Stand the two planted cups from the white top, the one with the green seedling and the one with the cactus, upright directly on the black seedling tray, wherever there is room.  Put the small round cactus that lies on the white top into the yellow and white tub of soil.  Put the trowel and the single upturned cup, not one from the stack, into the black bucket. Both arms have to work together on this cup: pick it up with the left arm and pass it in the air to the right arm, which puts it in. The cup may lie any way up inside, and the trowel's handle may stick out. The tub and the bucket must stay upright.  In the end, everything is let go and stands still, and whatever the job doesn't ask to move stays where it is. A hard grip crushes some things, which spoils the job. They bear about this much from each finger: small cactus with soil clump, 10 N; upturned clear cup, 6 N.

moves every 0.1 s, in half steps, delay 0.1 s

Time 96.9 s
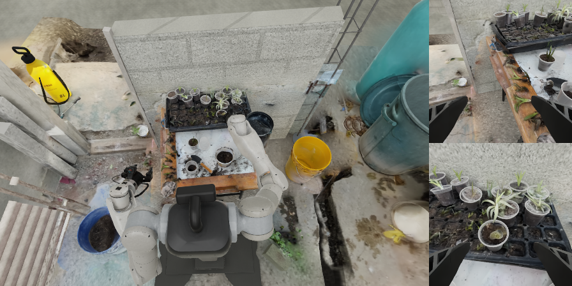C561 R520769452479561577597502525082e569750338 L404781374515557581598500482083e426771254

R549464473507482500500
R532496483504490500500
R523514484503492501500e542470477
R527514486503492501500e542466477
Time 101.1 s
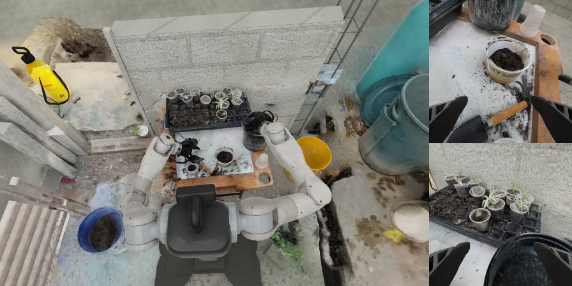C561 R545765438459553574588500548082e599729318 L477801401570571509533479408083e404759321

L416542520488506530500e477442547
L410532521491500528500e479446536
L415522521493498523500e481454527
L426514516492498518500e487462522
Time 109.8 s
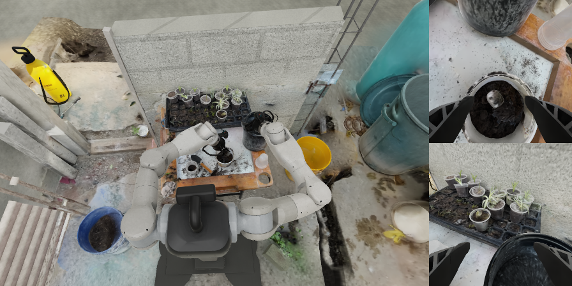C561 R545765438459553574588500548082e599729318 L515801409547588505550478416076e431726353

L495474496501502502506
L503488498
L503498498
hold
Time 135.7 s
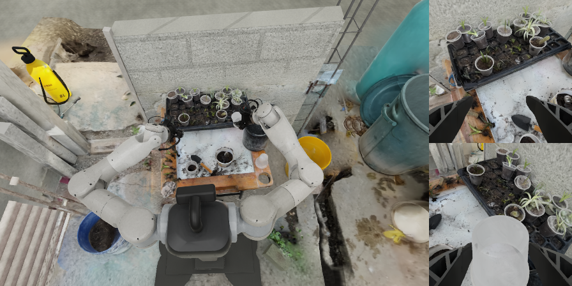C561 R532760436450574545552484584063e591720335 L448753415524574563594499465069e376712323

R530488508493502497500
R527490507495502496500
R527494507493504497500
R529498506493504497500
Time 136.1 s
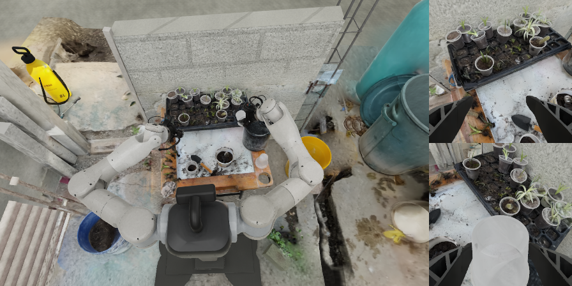C561 R537759437452577542553487584063e591718336 L448753415524574563594499465069e376712323

R533498508493504497500
R532500507493502497500
R532500507493502497500
R530498508493504497500
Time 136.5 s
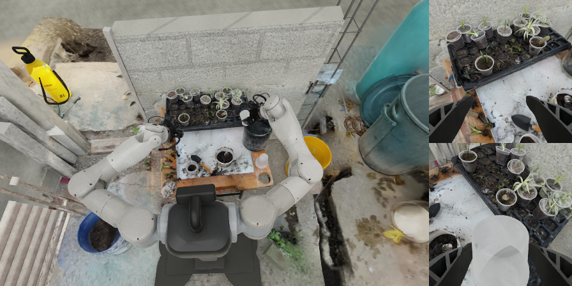C561 R543760438455581538554491584063e590716338 L448753415524574563594499465069e376712323

R531498509493504497500
R527498507495502499500
R527502507495502499500
R529506506493504497500
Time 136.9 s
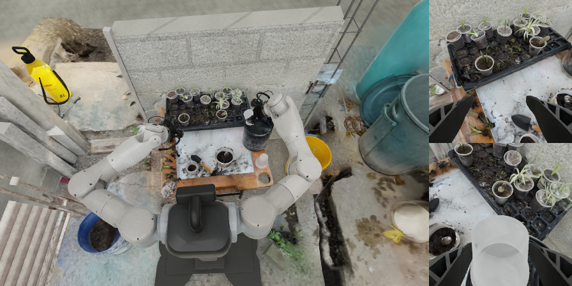C561 R548760439457583535555494583063e588714340 L448753415524574563594499465069e376712323

R529506506493504497500
R529506506493502497500
R530506508493502497500
R530506508493504497500
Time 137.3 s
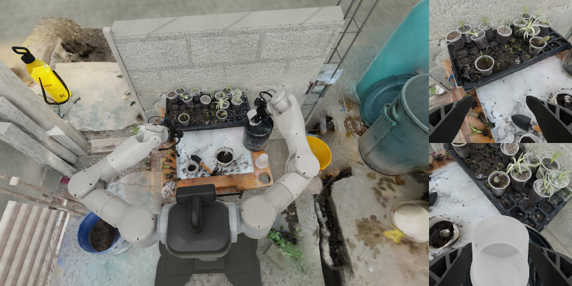C561 R554762439459586531556497583063e586713342 L448753415524574563594499465069e376712323

R530506508493504497500
R524514505
R516522504497502499500
R513528502
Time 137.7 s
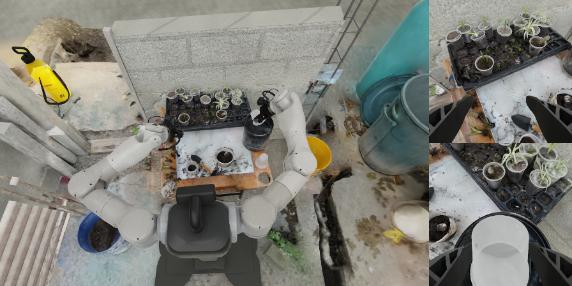C561 R558765441461587529557499582063e584713344 L448753415524574563594499465069e376712323

R512528500497500499500
R514528501496502498500
R510522501
R504522500
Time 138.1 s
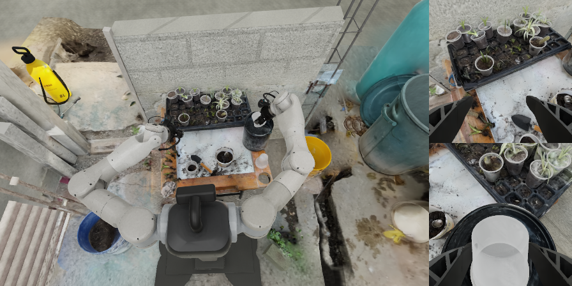C561 R560770441462588527558500582063e583714345 L448753415524574563594499465069e376712323

R503526501e500500500
R502530499e498500501
R506530499
R504526500
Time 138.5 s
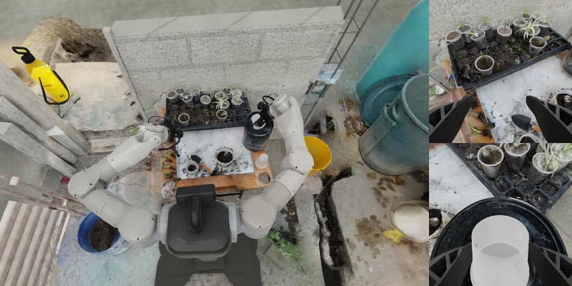C561 R560775441462588527558500582063e583715346 L448753415524574563594499465069e376712323

R503528498
R502528499
R500530500
R501530502
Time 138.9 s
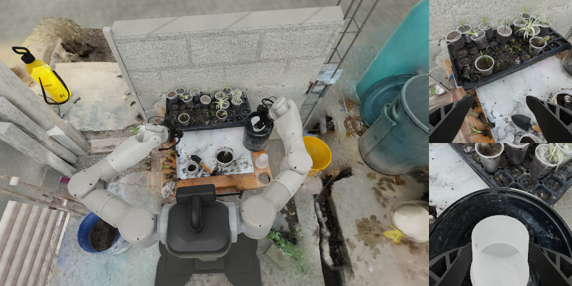C561 R560781441462588527558500582063e582717346 L448753415524574563594499465069e376712323

R503520501
R503514501
R501514502
R500510500500500500512
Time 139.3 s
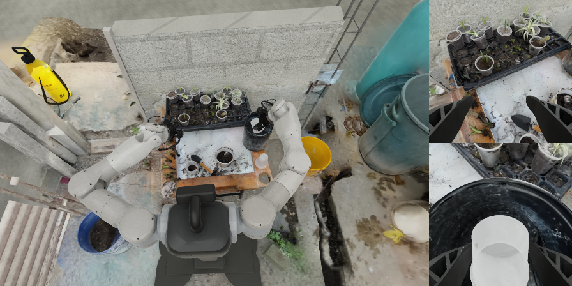C561 R560785441462588527558500582063e581719346 L448753415524574563594499465069e376712323

R502502499500500500512
R503498501501500502507
hold
hold
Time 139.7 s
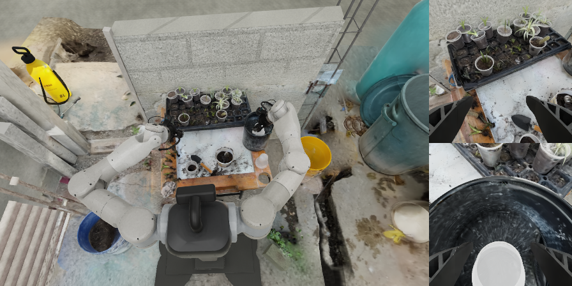C561 R560786441461588527557500582074e581719346 L448753415524574563594499465069e376712323

R504500500
R506476499
R507452496
R508420498
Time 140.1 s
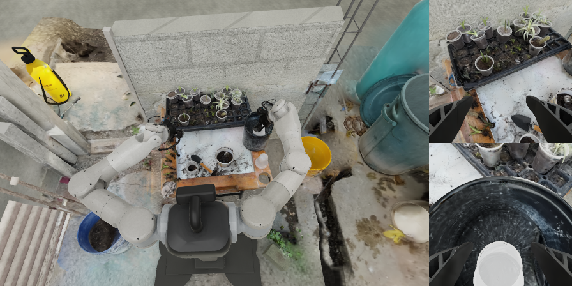C561 R561783440461588527558501582074e582718345 L448753415524574563594499465069e376712323

R508406498
R499402494
R486404485
R466414474
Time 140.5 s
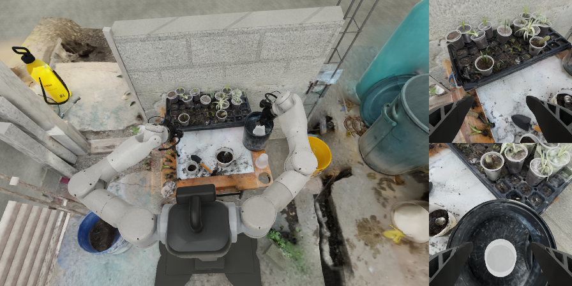C561 R561763437461588527558501581074e586711343 L448753415524574563594499465069e376712323

R450424467
R447438466
R455448471
R476472484
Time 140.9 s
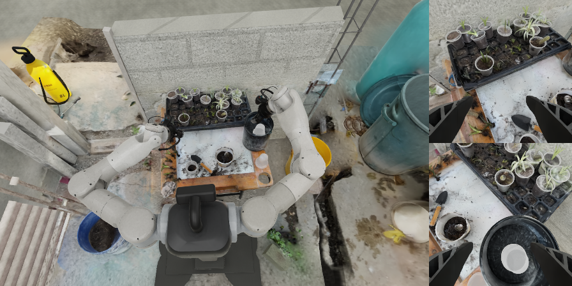C561 R551751431462588527558500581074e590707339 L448753415524574563594499465069e376712323

R493488497e501486497
Re500488500
R504498502
hold
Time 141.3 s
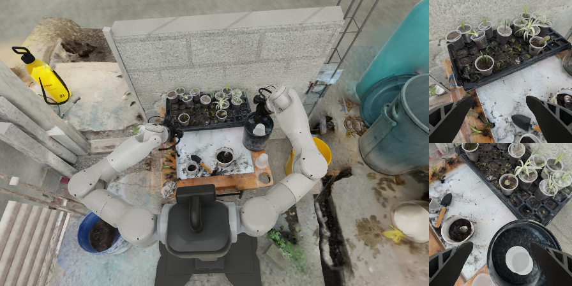C561 R550749430461588527558500582074e591705338 L448753415524574563594499465069e376712323

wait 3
R498502501e498498501
R489508502502498499500e498500504
R477518504503496498500e496504505
R462528506505492497500e493506509
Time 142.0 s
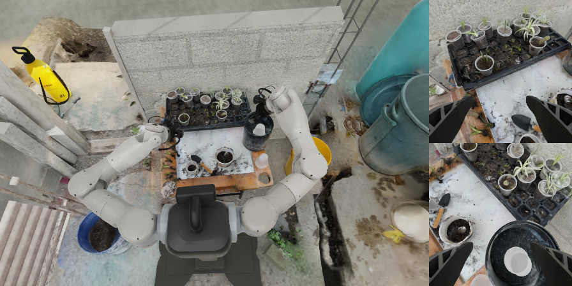C561 R549750431462588529557498582074e590705339 L448753415524574563594499465069e376712323

R450540506505490497500e490508511
R438548505506488499500e490510511
R428556501507488500500e490512511
R419562497507488500500e488512512
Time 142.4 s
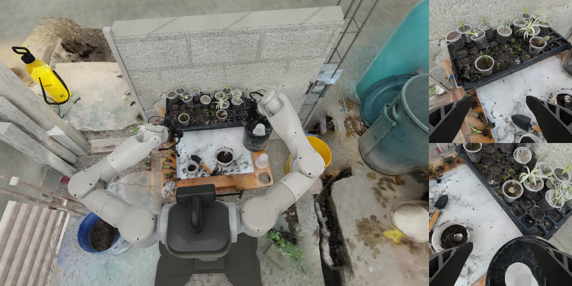C561 R540757433461586531552493585074e589707340 L448753415524574563594499465069e376712323

R412566492507490500500e488514514
R405570485507490503500e485516514
R401574475506492506500e487518513
R403576467504494507500e487518513
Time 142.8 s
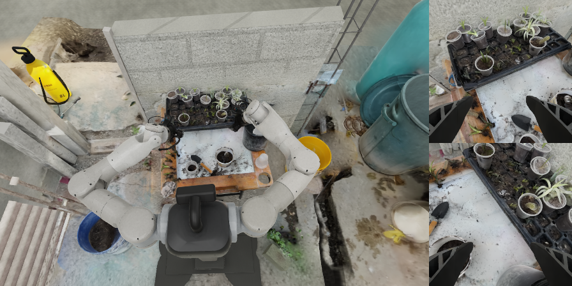C561 R522770433457583535548488587074e586710343 L448753415524574563594499465069e376712323

R404578457502496508500e485518514
R409578449500500507500e484520512
R416580441495504508500e484522512
R423578434495506508500e484522512
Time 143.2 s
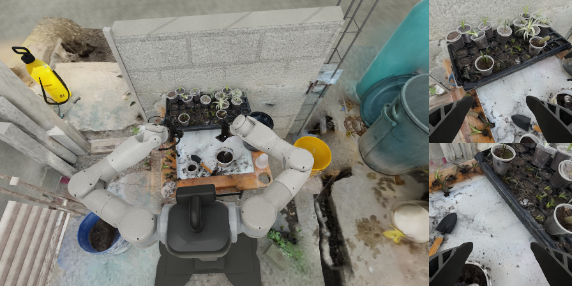C561 R503784426452579538549489586074e584713345 L448753415524574563594499465069e376712323

R435576427493508504500e485520509
R446576421490508503500e485520509
R455572420489510502500e485520509
R468570419487512498500e486520508
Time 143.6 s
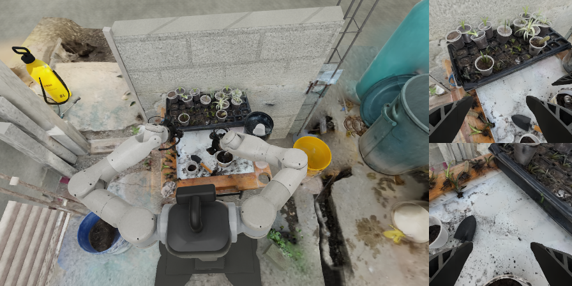C561 R491801411453579539558495581074e580718347 L448753415524574563594499465069e376712323

R475564419488512496500e486518508
R487558424488512496500e489516504
R491550426488510496500e490514503
R497542437490508494500e490512503
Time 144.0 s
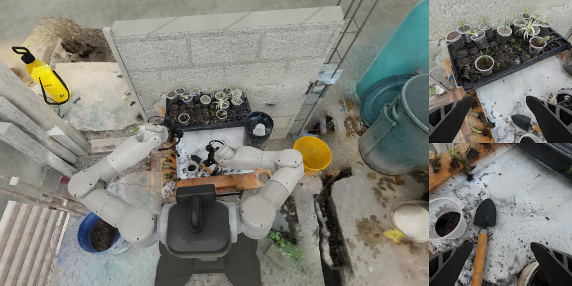C561 R488812397459584537566499575074e578721348 L448753415524574563594499465069e376712323

R498534445491506493500e492510502
R500526458492504495500e494508501
R497516472e497504502
R499508487e498502501
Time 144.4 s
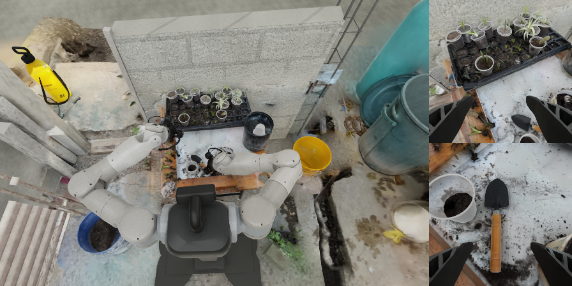C561 R489817390463586535568500573074e577722348 L448753415524574563594499465069e376712323

R498502492
R497500495
R497502495
R500502496
R500502496
R498502497
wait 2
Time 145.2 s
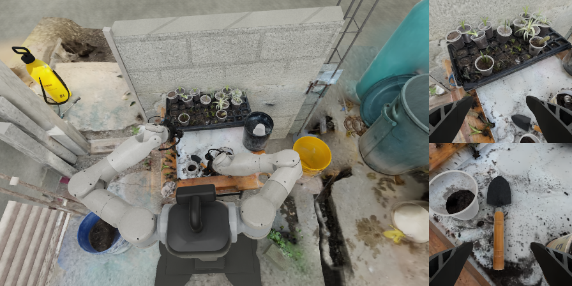C561 R488817389463586534568500573074e577722348 L448753415524574563594499465069e376712323

hold
hold
R500500500500502500470
R500500500500502500470
R499498498500500500483
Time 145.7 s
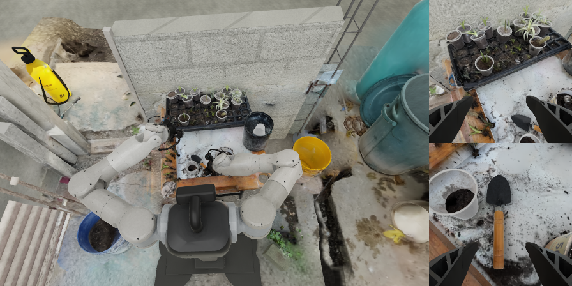C561 R489818389464587534569500573048e577723348 L448753415524574563594499465069e376712323

hold
hold
hold
hold
R496510505500500500489
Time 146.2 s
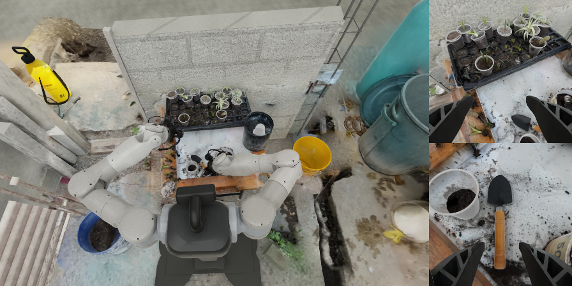C561 R488817388463587534568500573046e576723349 L448753415524574563594499465069e376712323

R492522507500500500489
R490528506500500500494
R490530503
R491530505
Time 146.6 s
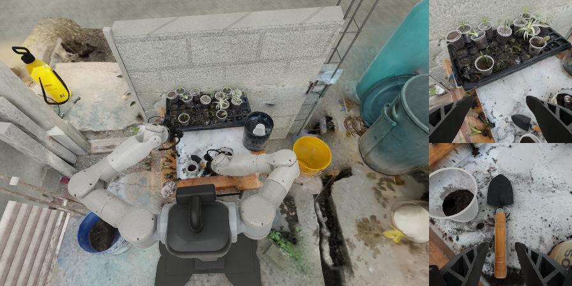C561 R486821390463586534568500573035e574725350 L448753415524574563594499465069e376712323

R492530507
R492530510
R491530508
R496520505
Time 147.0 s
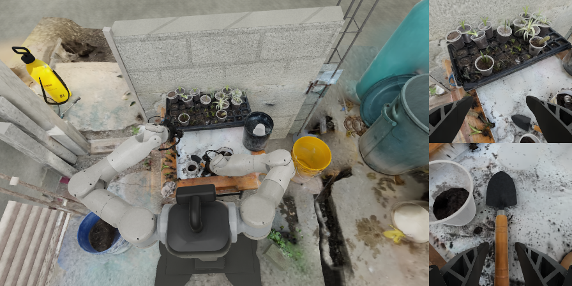C561 R484826392463586534568500573035e571727351 L448753415524574563594499465069e376712323

R498516504
R496514505
R498510501499502498471
R500506500501502497471
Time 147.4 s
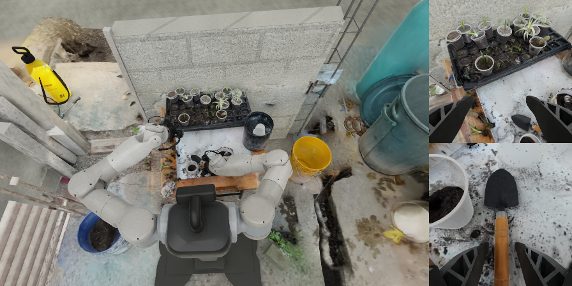C561 R483829393464587534569500573022e568729352 L448753415524574563594499465069e376712323

R500504500500500500485
R501502497500500500491
R502502499500500500491
R502502499500500500491
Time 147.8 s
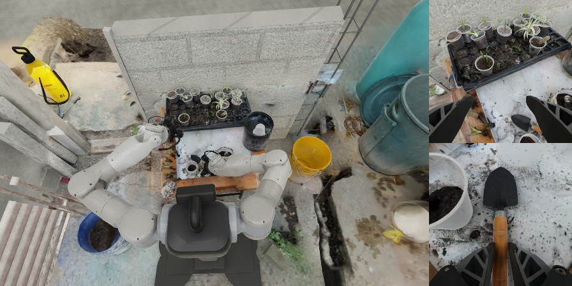C561 R483829392464587534569500573017e568729352 L448753415524574563594499465069e376712323

R503480501
R503456501
R510424513
R521408523
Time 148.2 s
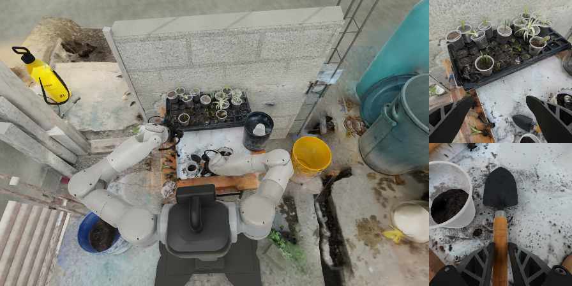C561 R484822392465587534569500573017e572725351 L448753415524574563594499465069e376712323

R533404532
R536406532
R532420530
R525432527
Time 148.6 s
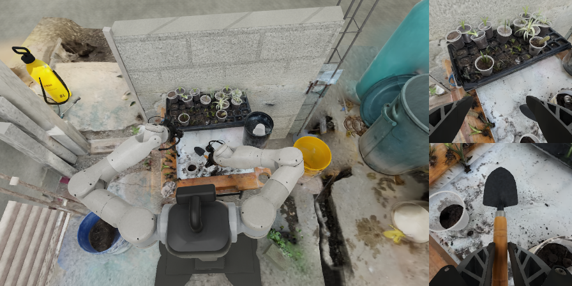C561 R492805398464587534569500572017e579717348 L448753415524574563594499465069e376712323

R513462513
R502484508
hold
hold
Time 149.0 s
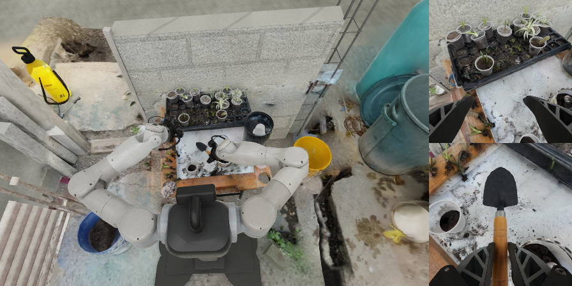C561 R494800400464587535569500572017e581713347 L448753415524574563594499465069e376712323

hold
R499496505e500498500
R495488524507498503490e498496501
R492476549516498507490e498494501
R490464569522498510490e498492504
R489452583525494511490e496490505
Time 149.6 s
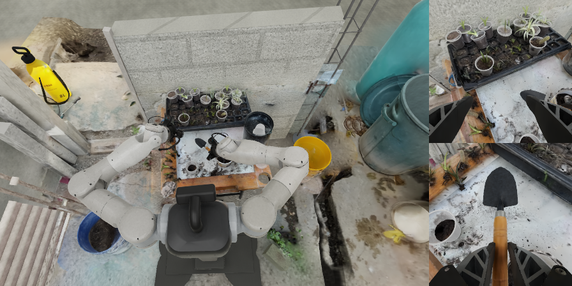C561 R492796408460581542568496573017e581712347 L448753415524574563594499465069e376712323

R488438598532492511490e494488506
R490424608538488512490e494486506
R489414607541482510490e494484506
R494404604545478506490e492482507
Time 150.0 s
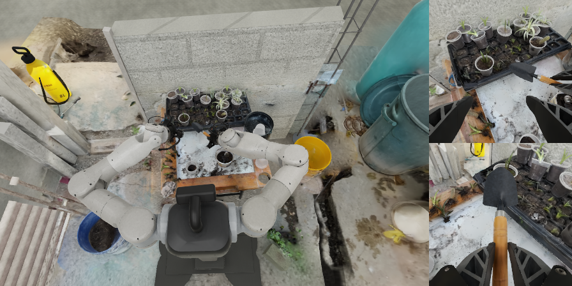C561 R489781429448564556561482577017e580710348 L448753415524574563594499465069e376712323

R497400593545472501490e492480507
R504402581545466494490e492478507
R511408570546462487490e492478507
R519418556542460477490e491478505
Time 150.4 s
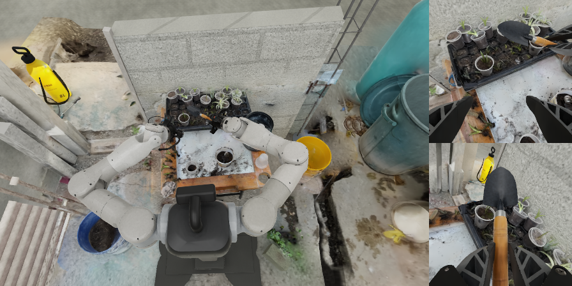C561 R489761445434547559538453580017e579706349 L448753415524574563594499465069e376712323

R531434544540460469490e491478505
R545448536536460462490e491476505
R564468529531462454490e491476505
R584482527525466448490e492476502
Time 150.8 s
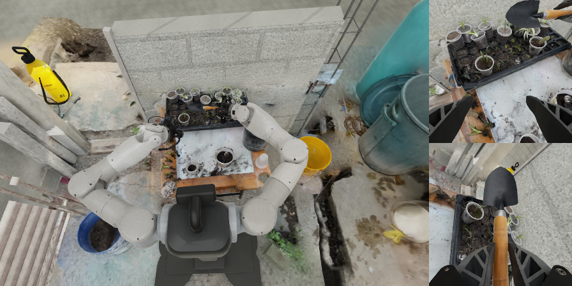C561 R498751451431552550496429570017e577701350 L448753415524574563594499465069e376712323

R603492525519472442490e492476502
R622496525514476438490e492476502
R634496522512480437490e492478502
R644492519507488438490e496480500
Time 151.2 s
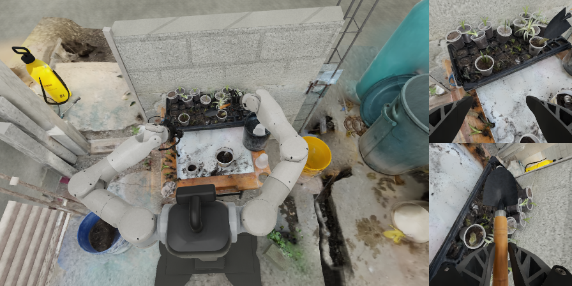C561 R519752454447573544455432558017e576697351 L448753415524574563594499465069e376712323

R650486513502492441490e496480500
R642478508501496446490e494482501
R636474505499500452490e496484500
R618474499496500458490e494486501
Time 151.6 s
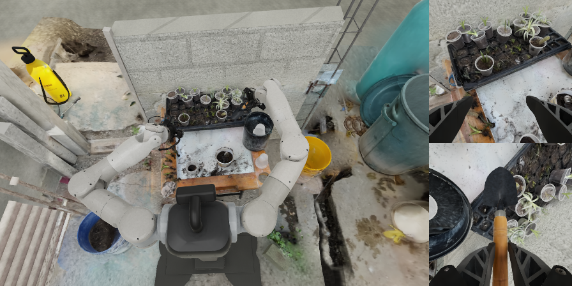C561 R553749456484589542426461554017e575693351 L448753415524574563594499465069e376712323

R597474498497502467490e494488501
R568478497498502478490e497492499
R540486497499502487490e500496500
R516494500e498498501
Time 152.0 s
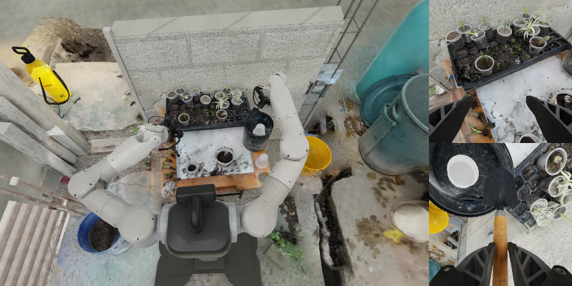C561 R569746455501592540421477556017e574692351 L448753415524574563594499465069e376712323

R503496501
hold
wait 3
R497512499
R496524498
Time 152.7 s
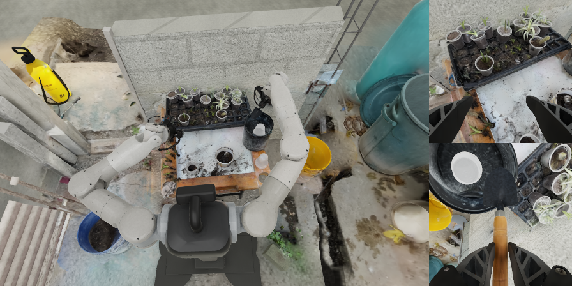C561 R569745455501591540421476556017e575692350 L448753415524574563594499465069e376712323

R497532495
R501528495
R500528496
R500532496
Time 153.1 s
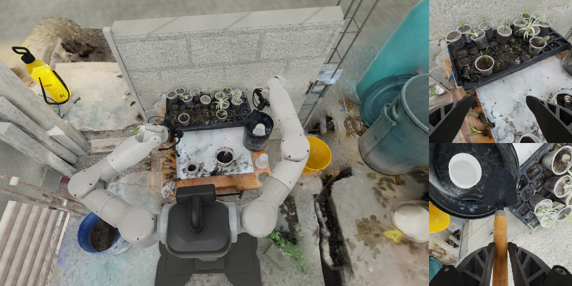C561 R568750455501591541421476556017e576693350 L448753415524574563594499465069e376712323

R499534494
R499534494499498498490
R500526496
R500528496
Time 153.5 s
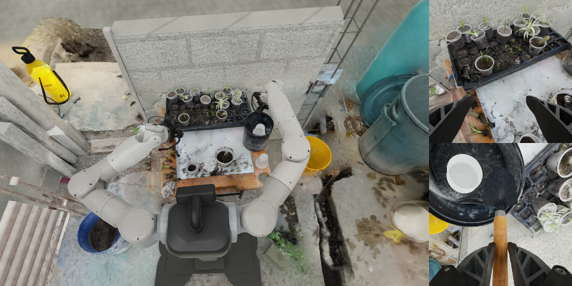C561 R567756454502592540420477555017e577695350 L448753415524574563594499465069e376712323

R500530496
R499534494
R499532494
R499526494
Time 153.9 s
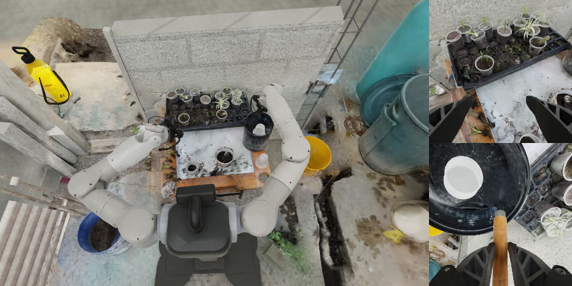C561 R566761454502591541420477555017e577697350 L448753415524574563594499465069e376712323

R500528496
R498530497
R499534494
R499532494
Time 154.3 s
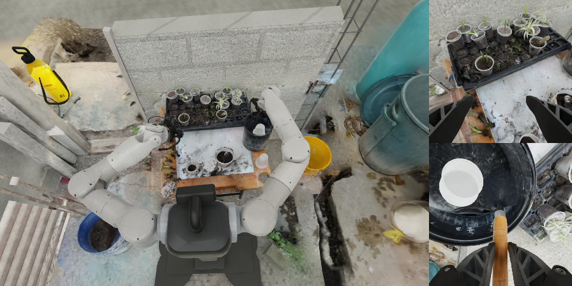C561 R565767453502591540420477555017e578698350 L448753415524574563594499465069e376712323

R501526495
R501522495
R502514496500502500518
R501508497500500500518
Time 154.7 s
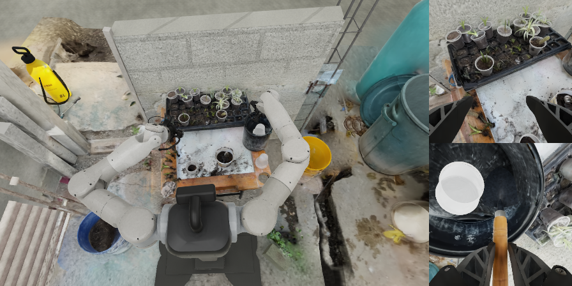C561 R565770452502591540420477555021e578699349 L448753415524574563594499465069e376712323

R502504499500500500513
R503504498
R503504498
R503504498
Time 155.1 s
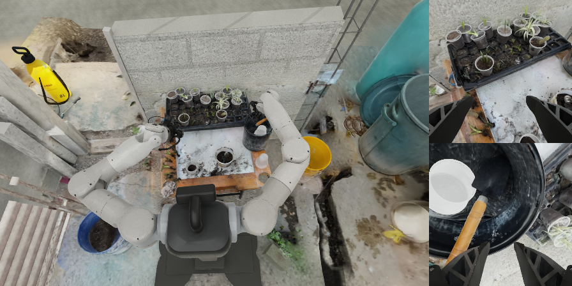C561 R565770452502591541420477555033e578699349 L448753415524574563594499465069e376712323

hold
R500476493
R500448488
R497412488
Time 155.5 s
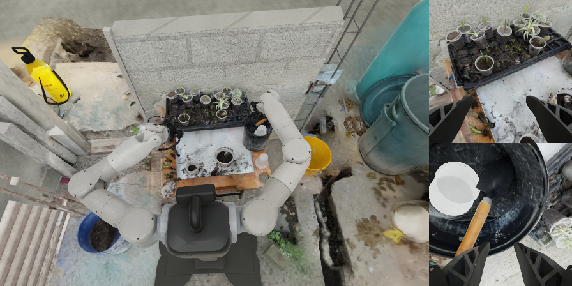C561 R566767451502592540420478556033e580698348 L448753415524574563594499465069e376712323

R494396482
R492392475501498502540
R491396466501498502540
R489416458503500501528
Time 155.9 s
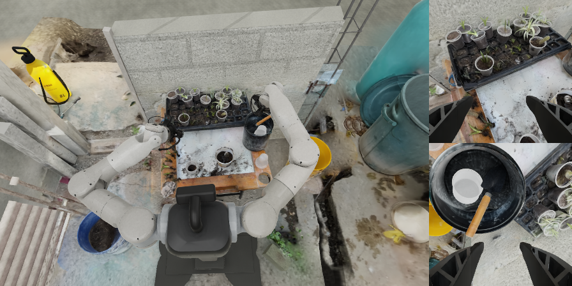C561 R565747444502592539420478556067e584691343 L448753415524574563594499465069e376712323

R486434453503500501509
R490466471
R494484494
hold
